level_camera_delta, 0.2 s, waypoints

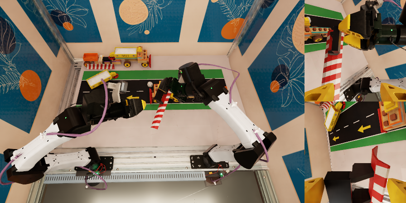R 66 647 429, -58 70 41, 73 67 -12, 70. L -52 568 319, 80 37 48, 57 -73 -39, 48. Camera 943, 0 87 50, 100 0 0

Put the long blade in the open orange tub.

R516502536514497486459 L503520501495500508501
